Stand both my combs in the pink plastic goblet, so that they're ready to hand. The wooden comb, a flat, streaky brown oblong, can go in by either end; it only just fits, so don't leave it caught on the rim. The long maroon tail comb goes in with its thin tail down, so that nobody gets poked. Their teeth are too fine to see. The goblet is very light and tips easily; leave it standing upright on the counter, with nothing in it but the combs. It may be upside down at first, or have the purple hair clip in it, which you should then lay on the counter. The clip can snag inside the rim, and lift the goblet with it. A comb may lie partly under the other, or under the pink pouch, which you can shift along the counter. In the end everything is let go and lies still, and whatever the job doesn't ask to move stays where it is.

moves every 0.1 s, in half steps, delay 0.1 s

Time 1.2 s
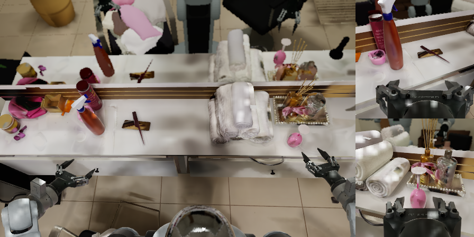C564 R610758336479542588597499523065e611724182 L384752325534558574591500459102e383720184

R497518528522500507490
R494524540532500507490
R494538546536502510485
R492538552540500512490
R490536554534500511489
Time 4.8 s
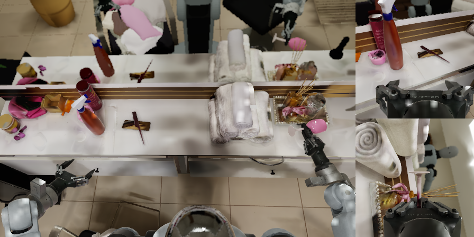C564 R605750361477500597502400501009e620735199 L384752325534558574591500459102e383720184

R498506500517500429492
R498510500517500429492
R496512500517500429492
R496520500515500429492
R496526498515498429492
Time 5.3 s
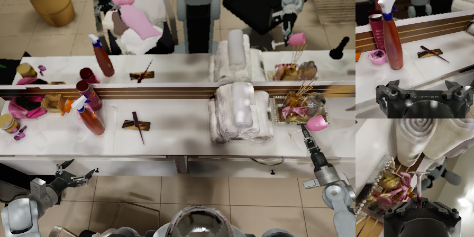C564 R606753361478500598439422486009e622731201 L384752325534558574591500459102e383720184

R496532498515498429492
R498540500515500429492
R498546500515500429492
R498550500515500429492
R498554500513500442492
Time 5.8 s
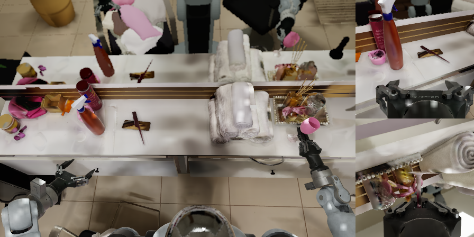C564 R606761361478500598406474479009e626726205 L384752325534558574591500459102e383720184

R498552500510500454492e494530510
R500542500505500476492e480550493
R506528502
R502516502
R500508502e479536487
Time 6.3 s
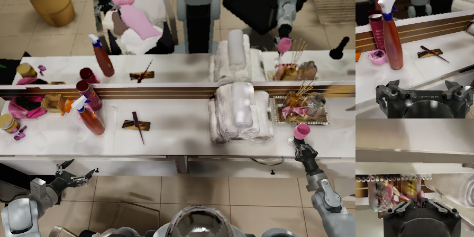C564 R605772361478500598402501478009e626731207 L384752325534558574591500459102e383720184

R500506500e479532485
R504506498
R502506498
R502506498
R502506498
R502506498
R502506498
R502506498
R500506498
R500504498
R500504500
R500504500
R500504500
R500504500
R500504500
R500504500
R500504500498500500534 L506502508500508506493
R500504500498500500534 L511504515502516510493
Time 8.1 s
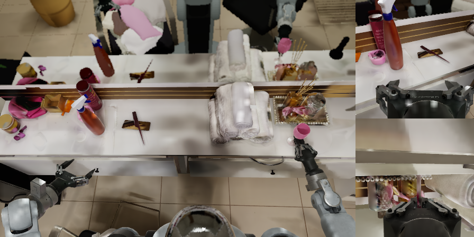C564 R605773361478501597403501478013e623735205 L384752326534558574590501457101e380718186

R502496490500500500528e483516483 L525510533501534522475e446444544
R503488482502500500510e475518473 L532516545501546532478e427432569
R508486460 L542518554502556540466
R511486442 L540518556502558540477
R515480427 L541518560502558540475
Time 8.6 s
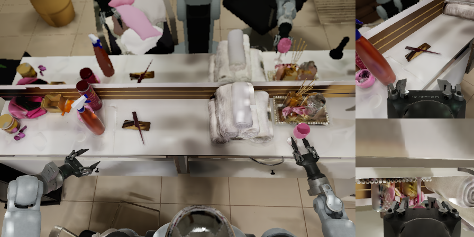C564 R607773355478501598402500478042e619736199 L392756335543567561566522428066e368709201

R518472419e451482424 L539516562504558540485
R513470435e451494436 L541516560502560540489
R512474452 L541516560502558542495
R505480478 L541514562504558540500e478492635
R500488494 L541516560504560540500
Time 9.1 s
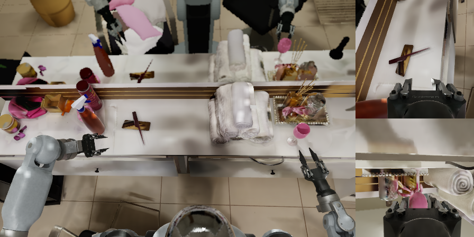C564 R611770339479502598402500479042e610732185 L404761352541584537501540408044e356703237

R496490502e482524495 L541514562502558540500
R496490502e478528495 L541516562502558540500
R500486504 L541512564504560540500
R498486504 L539514564504558540500
R498492502 L541514564502558540500
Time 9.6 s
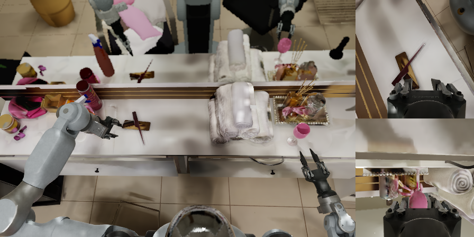C564 R611769339478501598402500478042e607735184 L414765367522595522440531426044e359698270

Re484520497 L541516560502558542500
Re482522497 L541516562502558542500e555458607
L541516562502558540500e560450599
L526512551503546532500
L518510535501532524500
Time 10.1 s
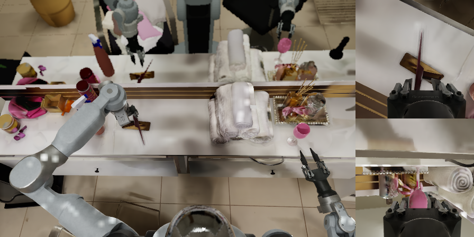C564 R611768339478501598402500478042e606736183 L423769381500598519407507463044e369692294

L507506516501514512500
L504502504e508482506
L496502500e500484498
hold
hold
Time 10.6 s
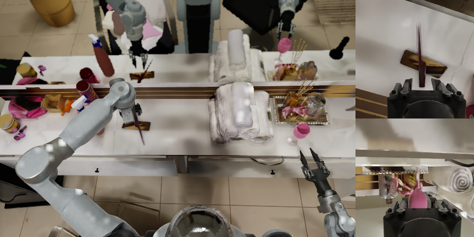C564 R611768339478501598402500478042e606737183 L425770384494598520404499473044e373689299

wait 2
L500512500
L498524498
L492550496
L490568494e502498502
L490564492e504492502
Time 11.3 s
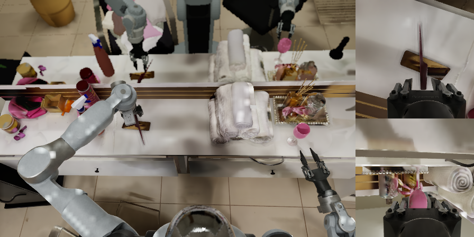C564 R611768339478501598402500478042e605737183 L425778384495598520404501473044e374690299

L490544496498498502500
L498524502
L496522502
L496520500
L498518500
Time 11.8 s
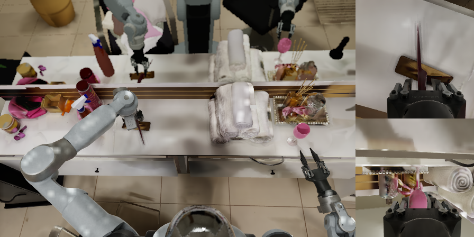C564 R611768339478501598402500478042e605737183 L424785384494598519404500472044e374690300

L498514500e504490502
L498512500e504488502
L496512496500500500460
L496510494498500500460
L498512492498500500466
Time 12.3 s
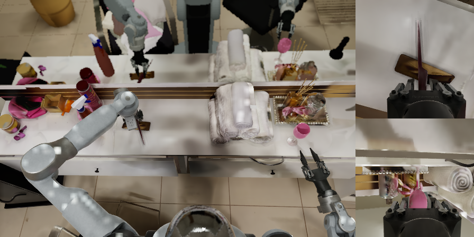C564 R611768339478501598402500478042e605737183 L424786385494598521404500472027e375689301

L500510492498500500481
L500510492498500500481
L500510490498500500481
L500502490
L500492490
L498466490
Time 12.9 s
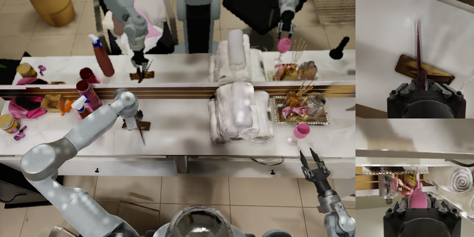C564 R611768339478501598402500478042e605737183 L424786385494598520404500472019e375688300

L496440494
L500422500
L502418498e501454488
L500434498e505454488
L496452500
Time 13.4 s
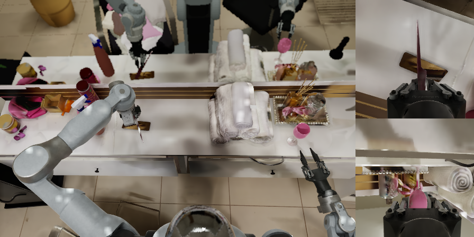C564 R611768339478501598402500478042e605737183 L424771383495598520404501471019e374682298

L496482496
L498494500
hold
hold
R490488494500494502500 L512494493502508496490
R481474487500490502500 L527486487506514492490
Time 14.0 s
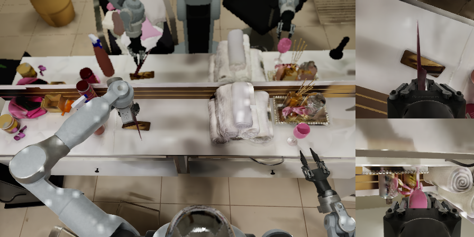C564 R610767339476500597403500476042e605735182 L425766382495598520404501473019e372680295

R463444472500482502500 L557464476519526483490
R444420461498474504500 L586450466527538475490
R434406457498470504500 L604442453529544469490
R430402455498468504500 L608442449529546469490
R426404463498464504500e516440493 L606440451531546469490
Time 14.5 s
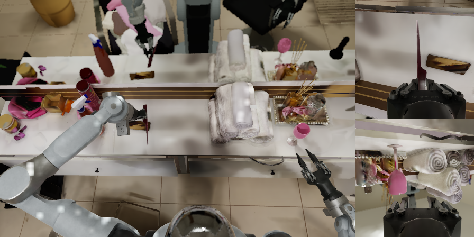C564 R598750331458500591409495458042e606727179 L442756376521591537402522502019e364685283

R421406469498462504500e526446505 L606442449531546469490
R411412480496458506500 L604446447529546469490e476526445
R408412488496458506500 L604446447529546469490e484520457
R402414500498454506500 L600444448529546471490
R400416506498452506500 L600446448527546469490
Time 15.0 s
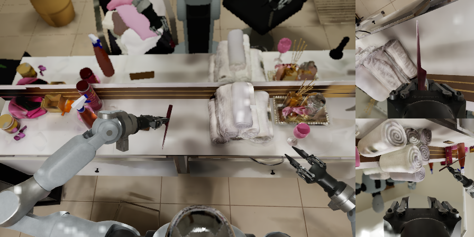C564 R574725325426498567433488427042e616717187 L472740364565564541426540554019e358692270

R397422513498450508500 L600444452529544469490
R401424518498450508500e585464626 L596446454529542469490
R400442536498450508500e583450658 L598446450529544469490
R402456550498452506500 L600446452529546471490
R405478570496452506500 L596448456529544471490
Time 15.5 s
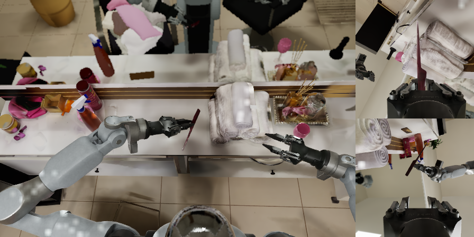C564 R549707331405492530472482406042e633708219 L499724351592532522467535588019e360693275

R408488582496452506500 L596448458529544471490
R427502575496462504500 L575460469521534477490
R445506560496474502500 L555470480517524483490
R476508535498488502500 L524484495508512490490
R493506516 L506496500
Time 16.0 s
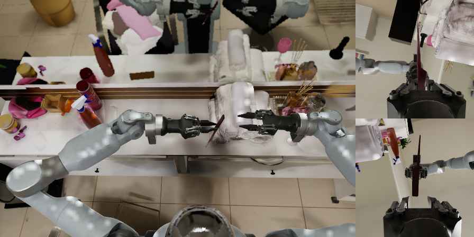C564 R533704344401488501501480402042e637695258 L516714344599513500497522597019e367692290

R502504506 L498500506
R500504502
hold
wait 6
R490498500
R478496501
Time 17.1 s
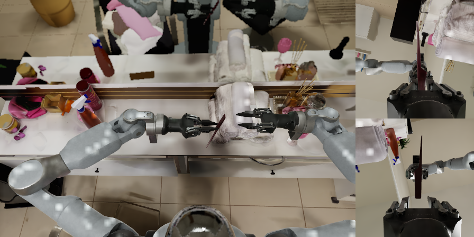C564 R532705346401488501501480402042e636694262 L516714344599512499498522598019e367692291

R452492498
R434488497
R434488493
R446490494
R464492496
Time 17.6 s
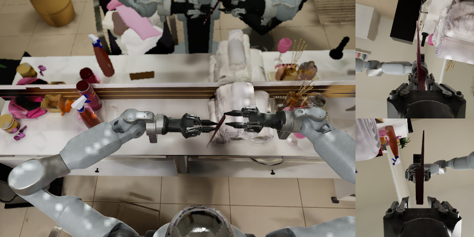C564 R519704346401488501501479402042e635693265 L516714344599512499498522598019e367692291

R478494497
R490496498500502500460
R496498498500502500460
R500496498502500500469
R502496502502500500484
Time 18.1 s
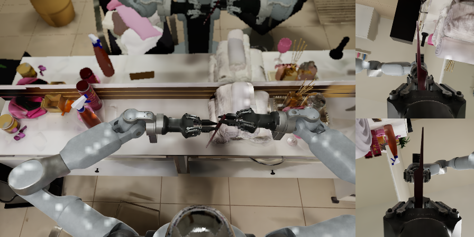C564 R516703345401488501501479402017e635693267 L516714344599512499498522598019e367692291

R502498502502500500484
R502498502500500498484
hold
hold
hold
hold
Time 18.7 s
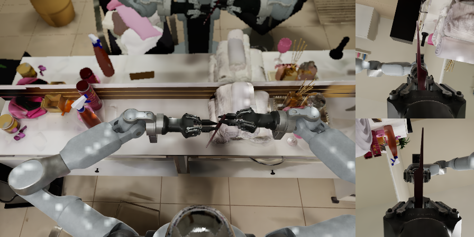C564 R516703345401489501501479402017e635693267 L517714344599512499498522598019e367692291

L500500500500500500525
L500500500500500500525
L500500500500500500522
R498500496 L500500500500500500507
R498500496
hold
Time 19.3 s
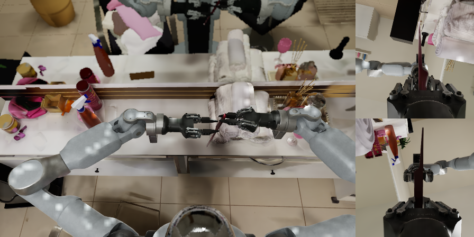C564 R517703346401489501501480402017e635693266 L517714344599512499498522598043e367692291

hold
hold
R526502497500502500490 L484498499
R552502496 L468496501
R589486490500516492490 L438502509502500506500
R609468483501526484490 L417510514503500512500
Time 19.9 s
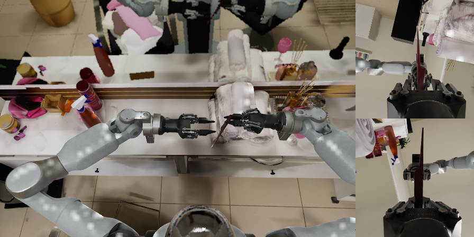C564 R526703344400492505497478402017e636696257 L511714343599514497500522598043e365692288

R619448473505532482490 L406534536507502528500
R615446471505532482490 L408558548508506542500
R615452477505530482490 L407564560510506548506
R615460487505530482490 L407568560510506548506
R616474503503530482490 L407568558510506550507
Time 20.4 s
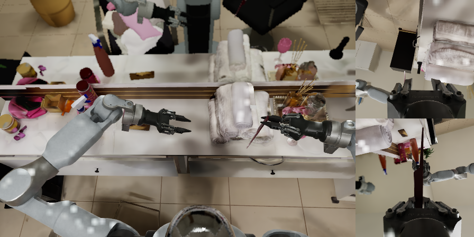C564 R555694339406509531467483407017e638706229 L487729352587548494499514599047e365687285

R617484515503530484490 L405570558510506550500
R615500531503530484490 L407566556510508550505
R614510541503530484490 L407570556508508550500
R612522553501530484490 L407568556510508550505
R613528561501528482490 L406570554510508550500
